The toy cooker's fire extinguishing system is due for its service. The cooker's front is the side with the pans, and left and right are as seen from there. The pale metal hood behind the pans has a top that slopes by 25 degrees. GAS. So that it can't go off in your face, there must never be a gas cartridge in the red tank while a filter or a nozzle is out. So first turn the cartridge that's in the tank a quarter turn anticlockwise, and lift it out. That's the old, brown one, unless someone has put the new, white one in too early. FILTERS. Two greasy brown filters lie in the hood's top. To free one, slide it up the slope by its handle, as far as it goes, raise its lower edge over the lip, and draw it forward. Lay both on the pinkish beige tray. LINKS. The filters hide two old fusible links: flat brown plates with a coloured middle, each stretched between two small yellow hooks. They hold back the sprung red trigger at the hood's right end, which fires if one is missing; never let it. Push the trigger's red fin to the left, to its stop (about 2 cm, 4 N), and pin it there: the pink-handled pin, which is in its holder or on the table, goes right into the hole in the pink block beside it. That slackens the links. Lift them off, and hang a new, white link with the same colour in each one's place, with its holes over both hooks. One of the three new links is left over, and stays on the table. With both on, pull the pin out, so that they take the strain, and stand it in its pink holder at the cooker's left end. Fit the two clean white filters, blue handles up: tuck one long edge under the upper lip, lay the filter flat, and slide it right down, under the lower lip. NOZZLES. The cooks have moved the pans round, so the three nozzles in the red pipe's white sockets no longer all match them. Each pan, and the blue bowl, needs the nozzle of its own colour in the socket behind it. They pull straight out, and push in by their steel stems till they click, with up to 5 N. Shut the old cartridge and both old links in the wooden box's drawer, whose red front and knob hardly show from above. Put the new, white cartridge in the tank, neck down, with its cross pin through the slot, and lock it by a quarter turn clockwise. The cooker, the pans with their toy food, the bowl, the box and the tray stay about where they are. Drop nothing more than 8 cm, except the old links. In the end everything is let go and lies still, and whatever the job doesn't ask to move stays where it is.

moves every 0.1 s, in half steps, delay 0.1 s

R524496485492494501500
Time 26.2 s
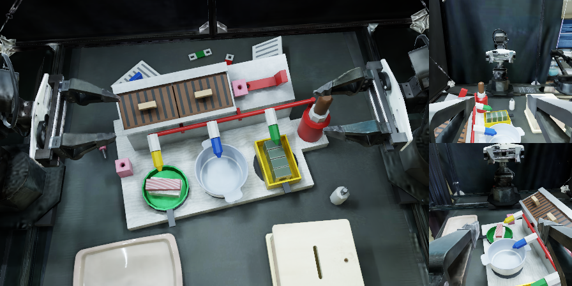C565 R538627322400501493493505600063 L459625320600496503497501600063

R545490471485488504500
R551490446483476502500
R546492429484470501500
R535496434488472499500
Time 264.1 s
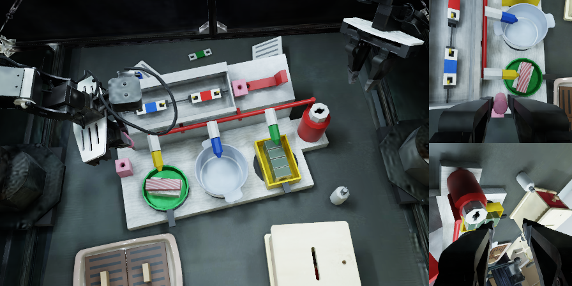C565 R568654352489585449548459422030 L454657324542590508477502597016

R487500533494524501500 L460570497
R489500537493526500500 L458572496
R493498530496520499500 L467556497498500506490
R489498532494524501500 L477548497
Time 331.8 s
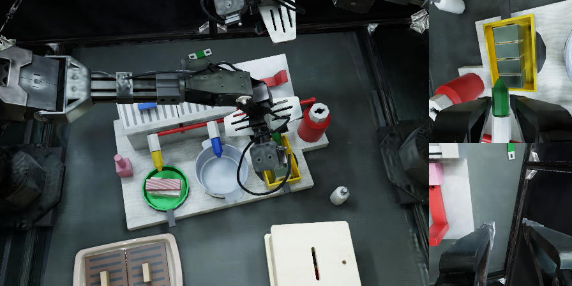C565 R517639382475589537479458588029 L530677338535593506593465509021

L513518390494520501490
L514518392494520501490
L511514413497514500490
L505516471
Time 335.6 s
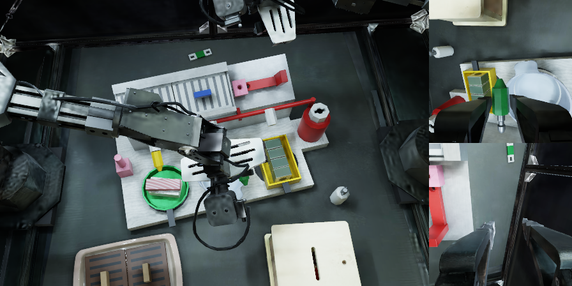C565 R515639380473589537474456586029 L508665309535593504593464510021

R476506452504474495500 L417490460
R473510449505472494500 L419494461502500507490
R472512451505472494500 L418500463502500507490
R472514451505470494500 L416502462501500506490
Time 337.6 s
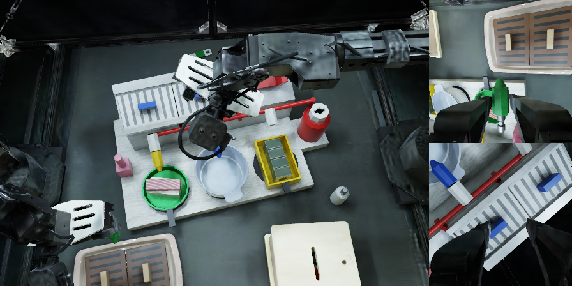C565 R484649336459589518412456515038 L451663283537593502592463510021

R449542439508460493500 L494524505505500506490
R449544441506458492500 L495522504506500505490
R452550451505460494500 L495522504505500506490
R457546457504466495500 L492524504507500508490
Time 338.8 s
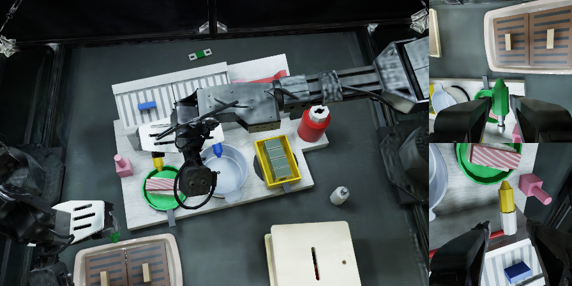C565 R470665323460591507411463472038 L451663283537593502592463510021

R491514496501490498500 L495522504506502505490
R492516497501490498500 L495524504508500506490
R494512498 L495522504506500505490
R497508500 L494522505505500506490
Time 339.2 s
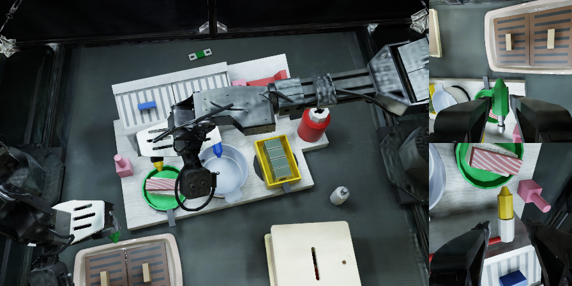C565 R469667322460591506413464467038 L451663283538593502592462510021

R499504502 L495522504505502506490
L494522505505502506490
R498504503 L495522504506500505490
R498504503 L495522504506500505490
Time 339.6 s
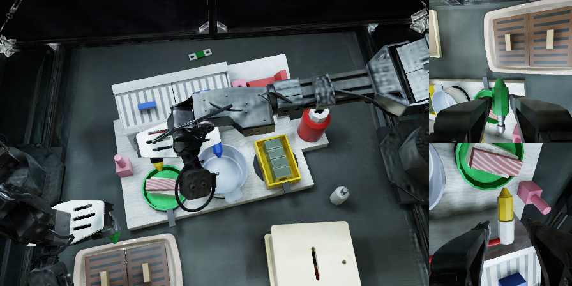C565 R468668322460591506413464467038 L451663283537593501592463510021

L495524504508500506490
L494524505507500508490
L495524504507500508490
L494524505505500506490
L495524504506502505490
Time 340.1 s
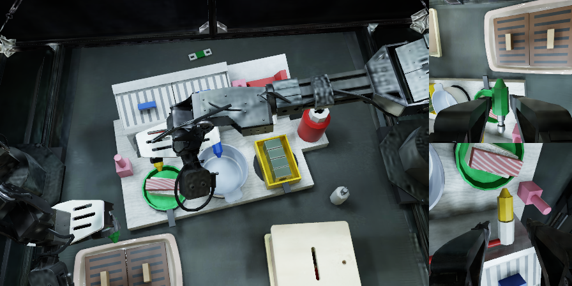C565 R468668322460592506413464467038 L451663283537593502592463511021

L495522504506502505490
L494524505507502508490
L495522504507500508490
L494524505508500506490
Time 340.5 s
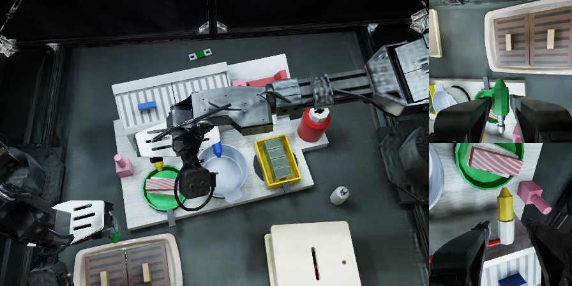C565 R468668322460592506413464467038 L451663283537593502592463510021

L495522504506500505490
L495524504505500506490
L495522504505500506490
L495524504505500506490
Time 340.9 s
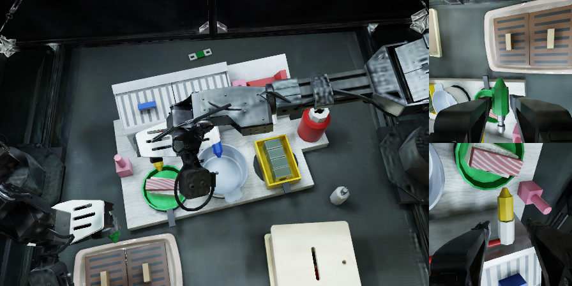C565 R468668322460592506413464467038 L451663283537593502592463510021

L495524504506502505490
L495524504506500505490
L495522504508500506490
L494524505507500508490
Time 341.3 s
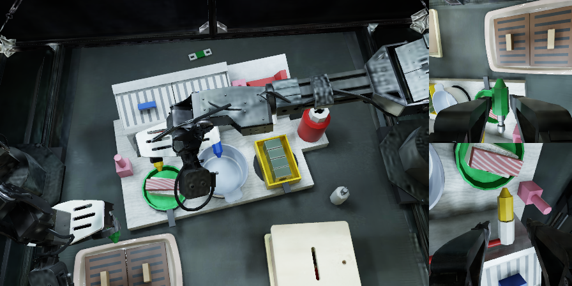C565 R468668322460592506413464467038 L451663283538593502592462510021

L492524504507502508490
L495524504505502506490
L495522504506500505490
R493516500 L495524504506500505490
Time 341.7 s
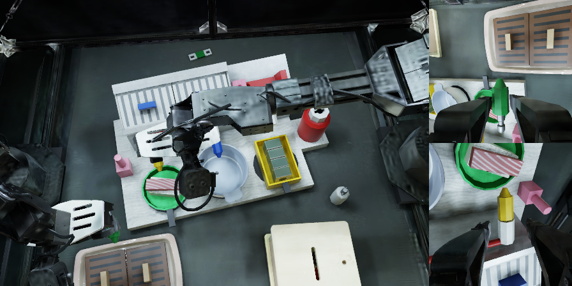C565 R468668322460592506413464467038 L451663283537593502592463510021

R484536501 L495522504506500505490
R478548503 L495522504505500506490
R476552505 L495524504507500508490
R481542505 L495524504507500508490
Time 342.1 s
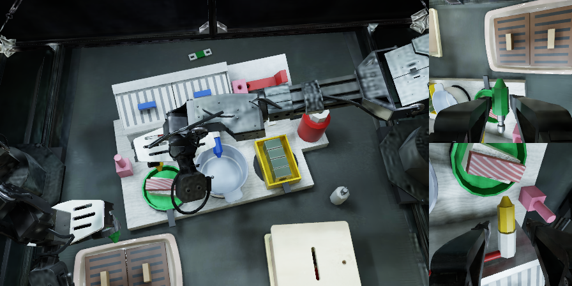C565 R465675322461592505413464466038 L451663283537593502592463511021

R484532505 L495522504505502506490
R490516503499502502462 L495522504505502506490
R496504502499502502462 L495524504508500506490
R499500502500500500476 L495522506506500505490
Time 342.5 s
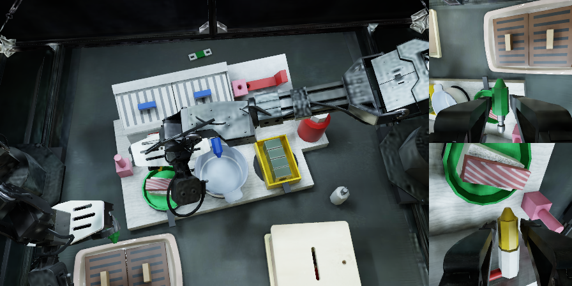C565 R463680322460592505413464466021 L451663283537593502592463510021

R499498502500500500480 L495522504505500506490
R500500503500502500480 L495522504505500506490
R499500502500500500480 L495522504505500506490
R505498481498498499490 L495524504508500506490
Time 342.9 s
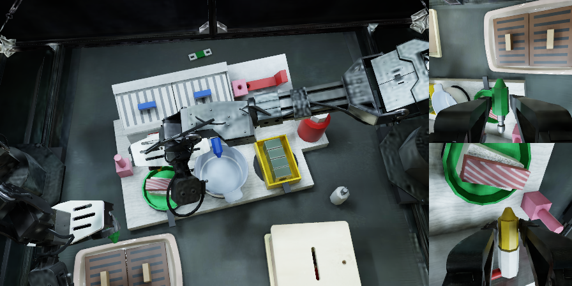C565 R463680322461592505413464466021 L451663283537593501592463510021

R510498457498494499490 L496522505506500505490
R511500436498490499490 L495522504506502505490
R513502417497488498490 L495522504505500506490
R515506401497486498490 L495522504505502506490
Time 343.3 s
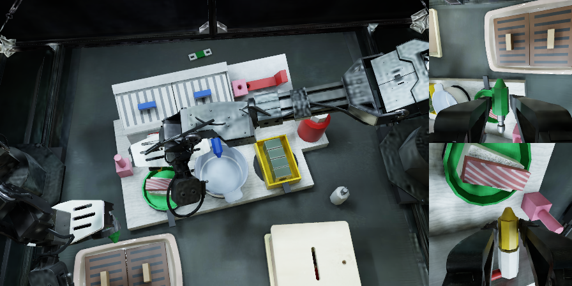C565 R464680321461592505413465466021 L451663283537593502592463510021

R515506394497484498490 L495524504508502506490
R508500416497486500490 L495522504506500505490
R505500454498492499490 L495524504508500506490
R502502497500502500490 L495522504505500506490
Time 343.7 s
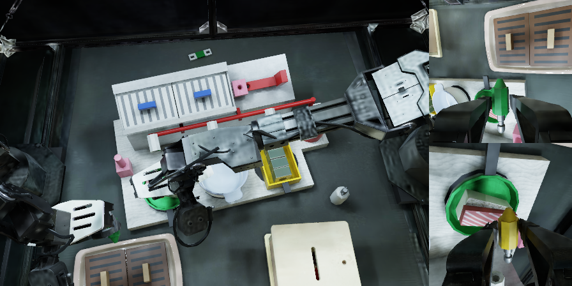C565 R466681307462593501415465460021 L451663283538593502592462510021

R504504511502506501490 L495522504505500506490
R505506519500508503490 L495524504507502508490
R509508524500510503490 L495522504506502505490
R506502535500512503490 L495524504506500505490
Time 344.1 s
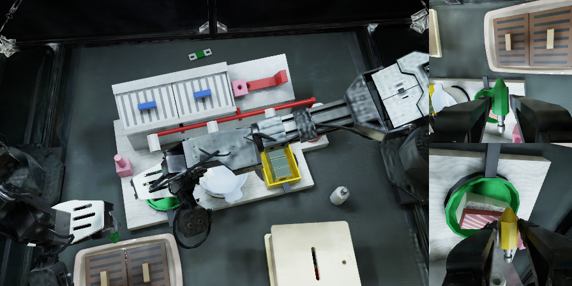C565 R466683309461592503414465463021 L451663283537593502592463510021

R503494535502512504490 L495522504506500505490
R519474512500508503490 L492524504507500508490
R538458486 L494522505507500508490
R566432482 L495524504507500508490
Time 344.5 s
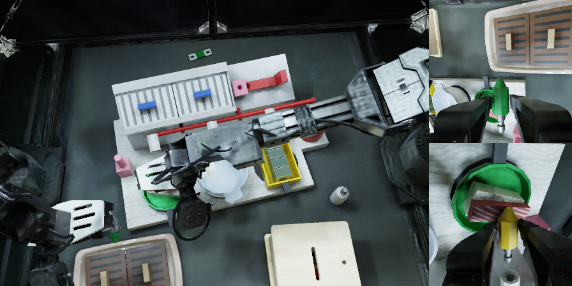C565 R468682313461592505412465467021 L451663283537593502592463510021

R588418486 L496522502505500506490
R592426497 L496522502506502505490
R588444506500498500490 L496522502506502505490
R584460511 L495524504506502505490
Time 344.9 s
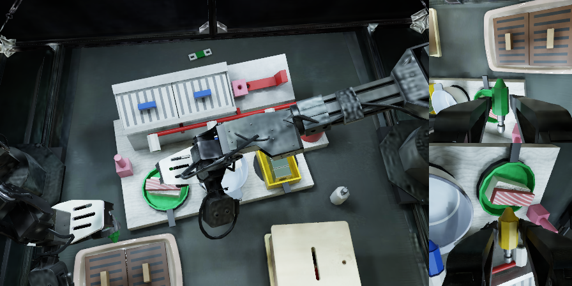C565 R482670312460592505413464467021 L451663283537593502592463510021

R558476506 L495522504505502506490
R560486508 L495522504505500506490
R573492513 L494524505507500508490
R585494517500498500490 L495524504508500506490
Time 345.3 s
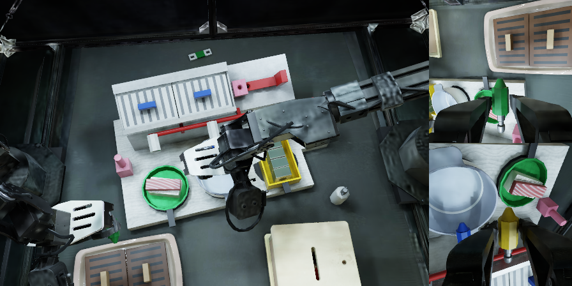C565 R492666314460592505413464466021 L451663283537593501592463510021

R562496512 L496522505506500505490
R561508516 L495522504506500505490
R571520519 L495522504505500506490
R582522524 L495522504505500506490
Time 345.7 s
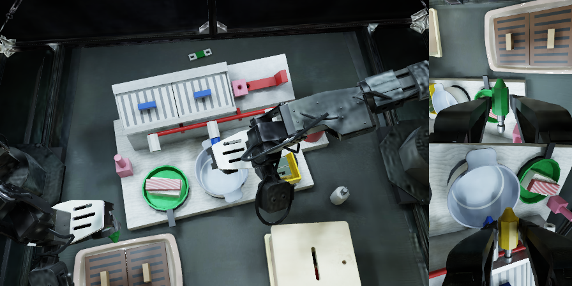C565 R503665316459591504414463466021 L451663283537593502592463510021

R557518518 L495522504505502506490
R557528521501498498490 L495524504507500508490
R566538525 L495522504506500505490
R577544528 L495522504506500505490
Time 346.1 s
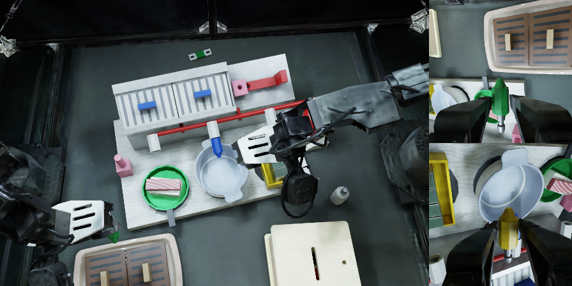C565 R513668320459591504414463465021 L451663283537593502592463510021

R554536518 L495522504506502505490
R547538518 L495522504505500506490
R544540521 L495522504505500506490
R545542524 L495524504506502505490
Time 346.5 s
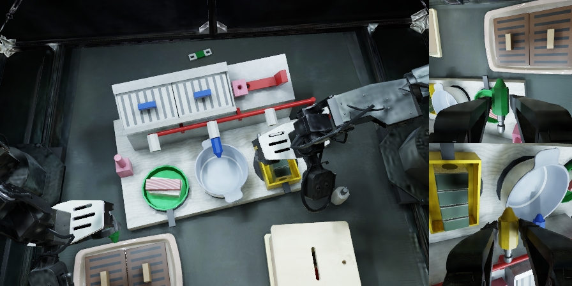C565 R521673324458591504415462464021 L451663283537593502592463510021

R540538520 L495522504506502505490
R535534517 L495522504506500505490
R529528512 L494522505507500508490
R523526513501498496490 L494524505507500508490
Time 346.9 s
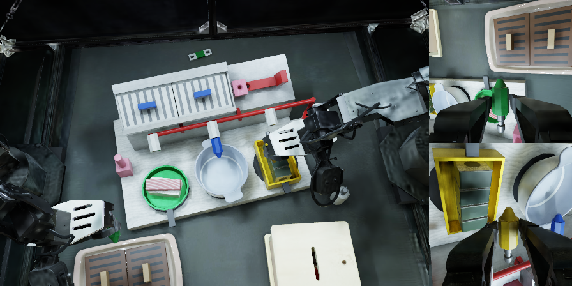C565 R525676326458591504415462464021 L451663283538593502592463510021

R519524515 L495522504505502506490
R518524516 L495522504506500505490
R518524516 L496522502506500505490
R518524516 L495522504506500505490
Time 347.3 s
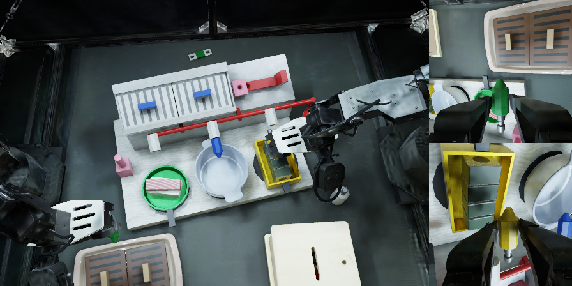C565 R526678329458591504415462463021 L451663283537593502592463510021

R518522513 L495522504505502506490
R514520508 L495522504505500506490
R515518504 L495522504505500506490
R514516501 L495522504506500505490
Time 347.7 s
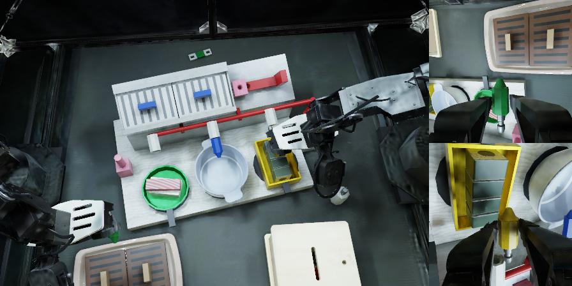C565 R526678330458591504415462463021 L451663283537593502592463510021

R514516501 L495524504508502506490
R514516501 L495522504506502505490
R514516501 L495522504505500506490
R514516501 L495522504507500508490
R514516501 L495522504506500505490
R513516500 L495522504506502505490
R512516501 L495522504506502505490
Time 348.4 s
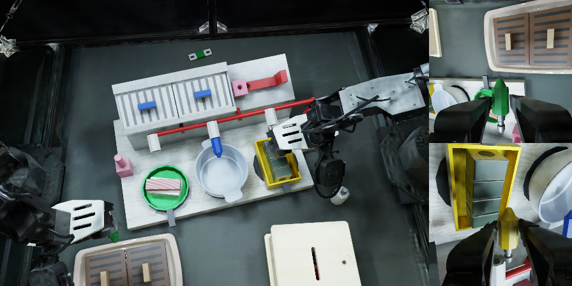C565 R526678330458591504415462463021 L451663283537593502592463510021

R514516501 L495522504505500506490
R514516501 L495524504507500508490
R512516501 L495522504506502505490
R514516501 L495524504506502505490
R514518501499500494490 L495522504506500505490
R514516501 L495522504507500508490
R513516502 L494524505507500508490
R512516501 L494522505505502506490
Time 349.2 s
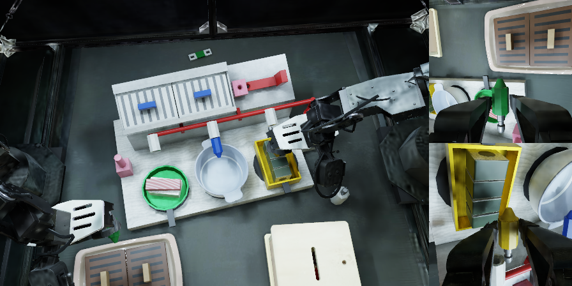C565 R526678330458591504415462463021 L451663283537593502592463511021

R514516501 L495522504506502505490
R514516501 L495522504506500505490
R514516501 L495522504506500505490
R513516500 L495522504505500506490
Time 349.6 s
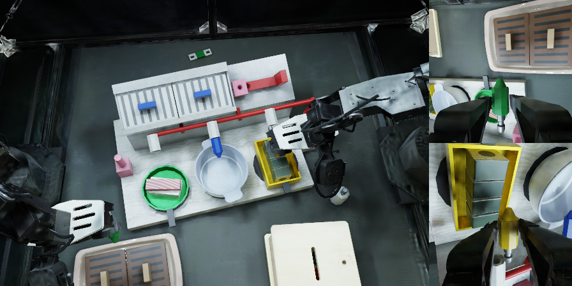C565 R526678330458591504415462463021 L451663283538593502592462510021

R514516501 L495522504505500506490
R510514500 L495522504505500506490
R507512500 L495522504506502505490
R507512500 L495524504508500506490
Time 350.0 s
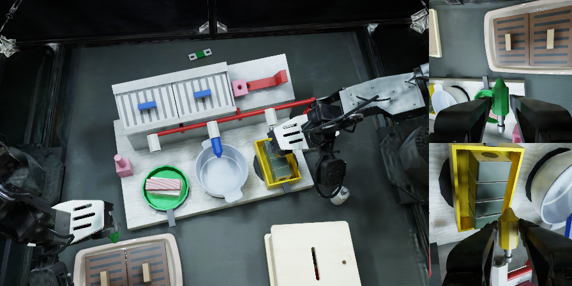C565 R527679330458591504415462463021 L451663283537593502592463510021

R513516500501502496490 L495524504508502506490
R516520499500502493490 L494524505507502508490
R516522499500500493490 L495522504505500506490
R517524498500500493490 L495522504505500506490
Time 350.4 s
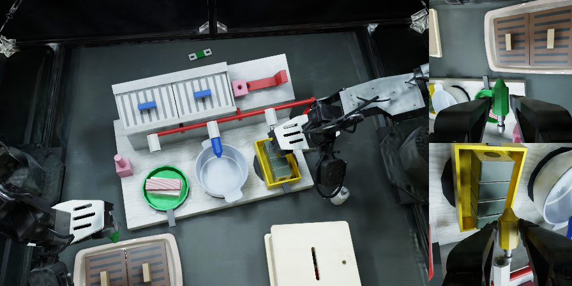C565 R528679330459591504414463464021 L451663283537593502592463510021

R520528497500500493490 L495522504506500505490
R515526496500502493490 L495522504506502505490
R512520497500500493490 L495522504506500505490
R511518496 L495522504505500506490
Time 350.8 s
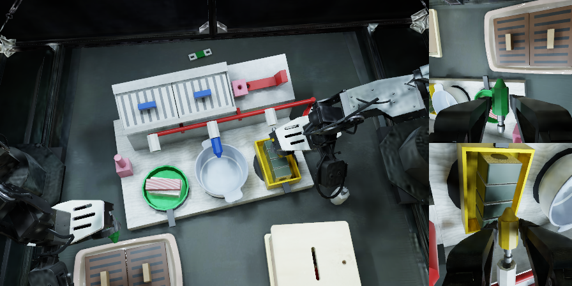C565 R529681330460592505414465464021 L451663283538593502592462510021

R511516496 L495524504507500508490
R509516494 L495522504507500508490
R509516494 L493522502506502505490
R509514494 L495524504506502505490
R509516494 L495524504506502505490
R509514494 L495524504507500508490
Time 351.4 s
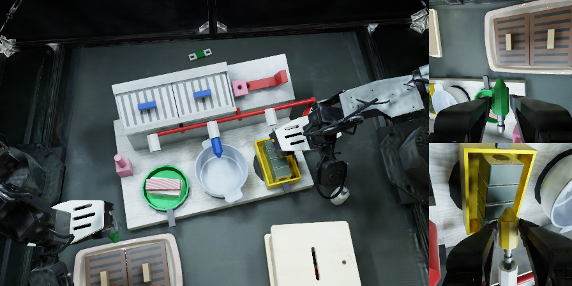C565 R529681330461592505413465464021 L451663283538593502592462510021

R509514494 L495522504507500508490
R509514494 L495522504507500508490
R508514496 L495522504506502505490
R510516497 L496522502506502505490
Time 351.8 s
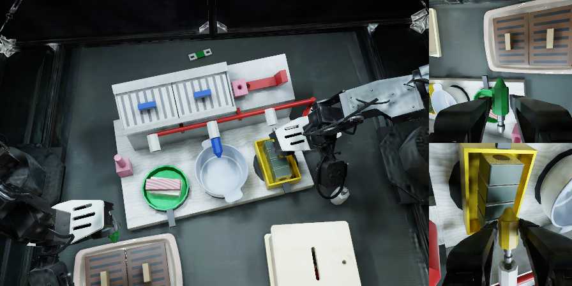C565 R529681330461592505413465464021 L451663283537593502592463510021

R509514494 L496522502506502505490
R506514495 L495522504506500505490
R508516496 L495522504505500506490
R506514502502502497490 L496522502505502506490
R503512512501504498490 L496522502505502506490
R505512516502506497490 L496520502506500505490
R505512519501508496490 L496520505506500505490
R505510516501502496490 L495522504506500505490
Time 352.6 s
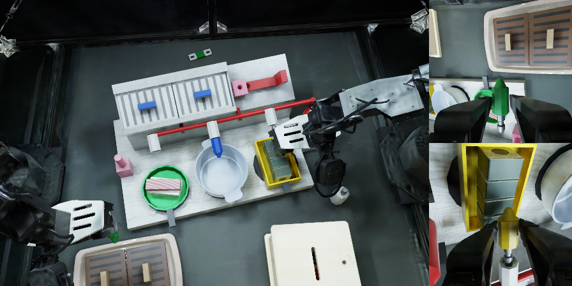C565 R529681332460592507413465466021 L451663283537593502592463510021

R500504510500498497490 L495522504506500505490
R500500510 L495522504505502506490
R498496513 L495522504505502506490
R494494528 L495522504506500505490
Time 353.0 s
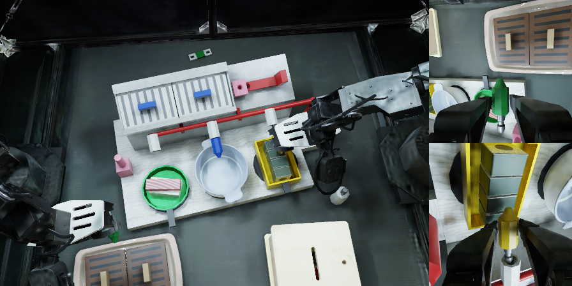C565 R529681333461592505413465464021 L451663283537593502592463510021

R491490546502506501490 L496522505506500505490
R490492553502512504490 L495522504505500506490
R495496546502514504490 L495522504505500506490
R497496548503512502490 L495522504506502505490
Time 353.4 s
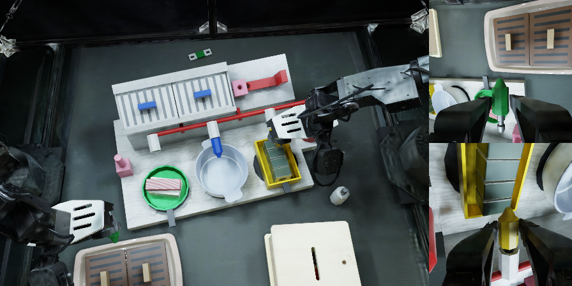C565 R527679338459591507413463466021 L451663283537593501592463510021

R497496543502512501490 L496522505506500505490
R497498543503512500490 L495522504506500505490
R499498542503510500490 L495522504506502505490
R500498543503512500490 L495522504507500508490
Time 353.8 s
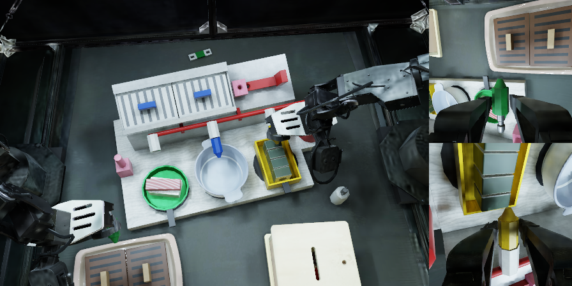C565 R527679338459591506413463466021 L451663283538593502592462510021

R499498542504510501490 L495522504507500508490
R501500531503508500490 L495522504507500508490
R503504522501506498490 L495522504506502505490
R505506516502504497490 L497520500506502505490
